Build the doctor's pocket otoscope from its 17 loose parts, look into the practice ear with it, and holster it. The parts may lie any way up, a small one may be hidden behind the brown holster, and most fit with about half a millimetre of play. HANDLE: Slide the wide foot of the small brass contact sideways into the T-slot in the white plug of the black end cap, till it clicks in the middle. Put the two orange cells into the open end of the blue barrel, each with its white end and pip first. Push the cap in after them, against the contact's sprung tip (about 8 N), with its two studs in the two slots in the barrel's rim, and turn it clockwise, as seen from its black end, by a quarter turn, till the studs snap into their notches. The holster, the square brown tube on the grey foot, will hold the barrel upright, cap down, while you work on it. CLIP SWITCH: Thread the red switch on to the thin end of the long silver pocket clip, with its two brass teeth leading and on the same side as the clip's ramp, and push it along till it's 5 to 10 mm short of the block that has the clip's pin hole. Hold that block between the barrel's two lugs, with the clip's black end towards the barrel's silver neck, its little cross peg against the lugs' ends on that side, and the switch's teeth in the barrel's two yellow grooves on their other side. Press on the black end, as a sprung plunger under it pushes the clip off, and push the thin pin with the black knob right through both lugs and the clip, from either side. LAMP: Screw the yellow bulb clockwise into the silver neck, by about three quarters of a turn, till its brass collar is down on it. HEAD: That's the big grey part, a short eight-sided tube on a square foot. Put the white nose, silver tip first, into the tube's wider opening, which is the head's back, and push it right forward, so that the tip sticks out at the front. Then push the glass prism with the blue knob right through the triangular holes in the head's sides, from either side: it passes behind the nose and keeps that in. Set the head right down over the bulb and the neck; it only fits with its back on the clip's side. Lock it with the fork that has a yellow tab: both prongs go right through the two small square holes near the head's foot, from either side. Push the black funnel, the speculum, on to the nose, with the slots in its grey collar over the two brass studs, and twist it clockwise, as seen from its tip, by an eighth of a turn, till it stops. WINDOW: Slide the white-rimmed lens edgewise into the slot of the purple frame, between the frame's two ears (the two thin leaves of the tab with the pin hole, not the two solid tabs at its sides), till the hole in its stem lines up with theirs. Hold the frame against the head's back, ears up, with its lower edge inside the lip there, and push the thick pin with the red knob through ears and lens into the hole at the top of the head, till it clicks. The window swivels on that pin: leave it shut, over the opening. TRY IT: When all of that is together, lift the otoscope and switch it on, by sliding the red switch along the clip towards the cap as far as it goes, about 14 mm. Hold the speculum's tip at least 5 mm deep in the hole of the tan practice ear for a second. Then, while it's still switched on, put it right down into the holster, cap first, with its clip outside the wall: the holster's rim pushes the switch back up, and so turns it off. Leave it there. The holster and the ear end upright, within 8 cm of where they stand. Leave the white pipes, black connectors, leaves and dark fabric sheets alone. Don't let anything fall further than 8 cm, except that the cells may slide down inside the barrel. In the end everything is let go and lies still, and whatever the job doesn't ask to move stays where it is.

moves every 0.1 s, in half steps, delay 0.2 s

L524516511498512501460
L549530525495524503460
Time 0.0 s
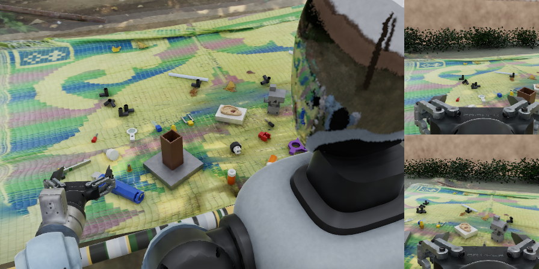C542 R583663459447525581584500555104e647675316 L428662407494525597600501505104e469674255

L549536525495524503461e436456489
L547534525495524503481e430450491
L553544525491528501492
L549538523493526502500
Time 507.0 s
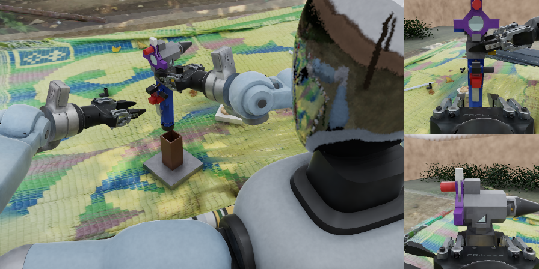C542 R469632461432523569571500570043e611620433 L457650447565535567571504429039e407610304

R500492500 L508486509505502497500
R500490500 L506488508505502497500
R500492500 L506486508505502497500
R499492502 L506488508503500497500
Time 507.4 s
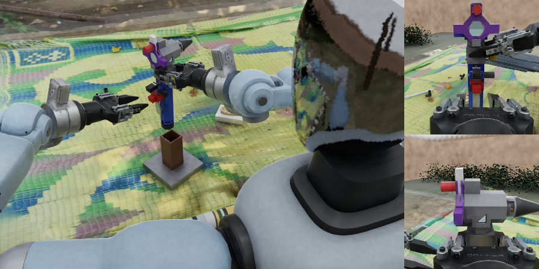C542 R469631461432523569571500570043e611619433 L459647450567531568570505429039e407610305

R499492502 L506488506503500497500
R499494502 L504494501
R500496500
hold
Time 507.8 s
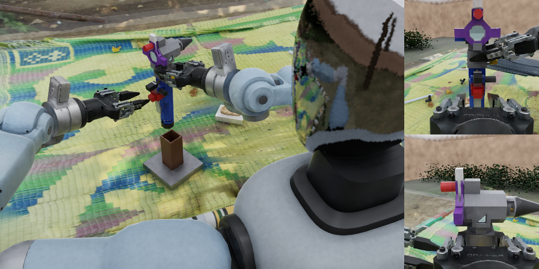C542 R469630461432523569571500570043e611619433 L460645451568528568570505429039e406610307

hold
L510502507
L518506516501500498500
L522510517
L517510514
L514508510499500498500
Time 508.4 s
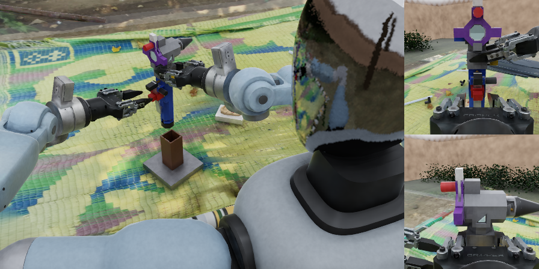C542 R469630461432523569571500570043e611619433 L462645453568527568570505429039e406610308

L508506507
L506508506
L508508509
L510508509
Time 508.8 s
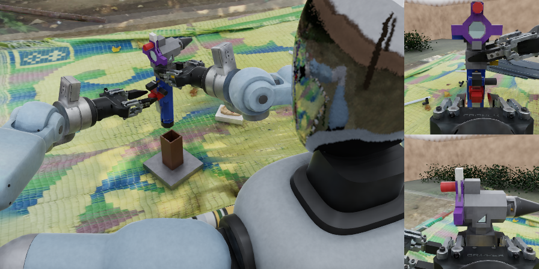C542 R469630461432523569571500570043e610619433 L465646455568526568570504429039e406610311

L510508509499500498500
L506506506
L501504502
hold
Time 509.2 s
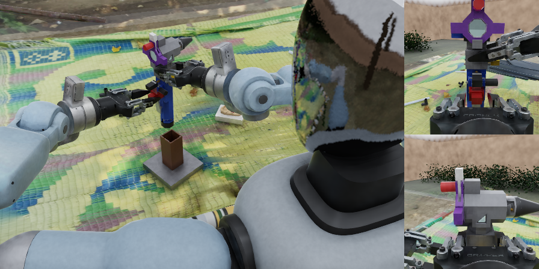C542 R469629461432523569571500570043e610618433 L466647456569526568570503428039e406610313

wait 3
L500502500500500500495
L500502500500500500495
L500500500500500500494
L500500500500500500494
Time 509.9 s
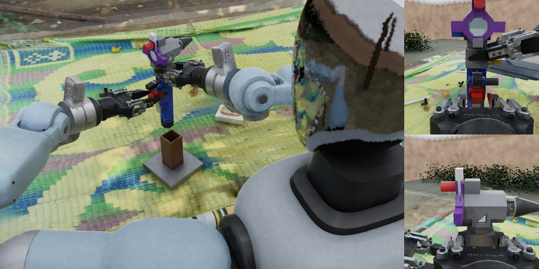C542 R469629461432523569571500570043e610618433 L466647457569526568570503429038e406610313

L500500500500500500494
L500500500500500500494
L500500500500500500494
L500500500500500500494
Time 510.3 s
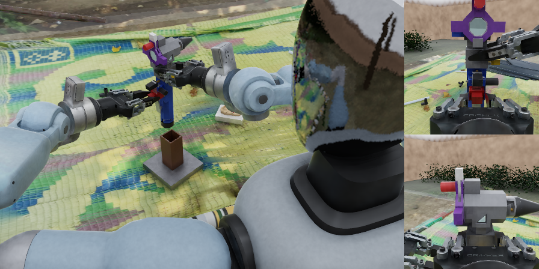C542 R469629461432523569571500570043e610618433 L466647457569526568570503429029e406610313

L500500500500500500494
L500500500500500500495
L500500500500500500495
L500500500500500500507
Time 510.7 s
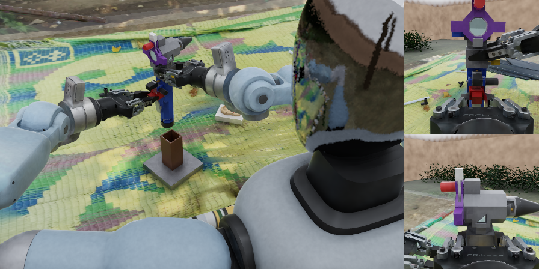C542 R469629461432523569571500570043e610618433 L466647457569526568570503429026e406610313

hold
hold
hold
L500506500
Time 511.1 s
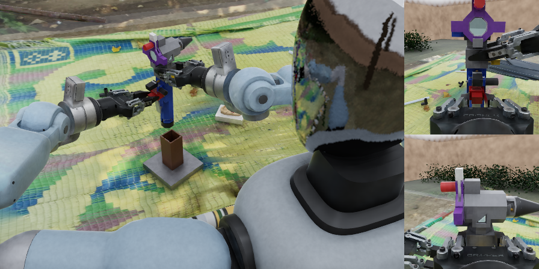C542 R469629461432523569571500570043e610618433 L466647457569526568570503429026e406610313

L500510500
L500516500
L500518500
L498518499
L498520499
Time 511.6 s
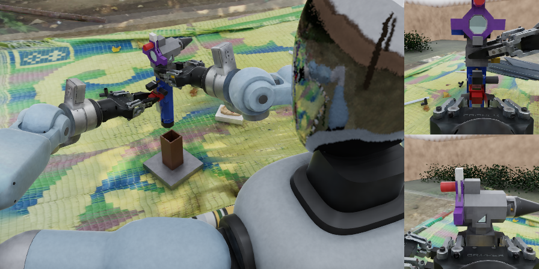C542 R469630461432523569571500570043e610618433 L467649457569525568570503429026e406611313

L498520499
L498522499
L498522499
L498522499
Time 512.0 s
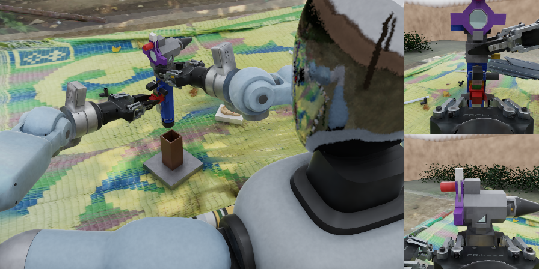C542 R469630461432523569571500570043e610618433 L467651457569525568570503428026e406611314

L498526499
L496530499
L497532497
R498496499 L495536496
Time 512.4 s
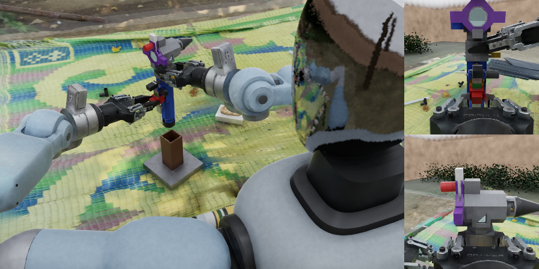C542 R469630461432523569571500570043e610619433 L467651457569524568570504428026e406611315

R498494499 L495538496495498503500
R498494499 L495542496493498502500
R499492498 L493544496493498502500
R497490497 L500500500500500500500
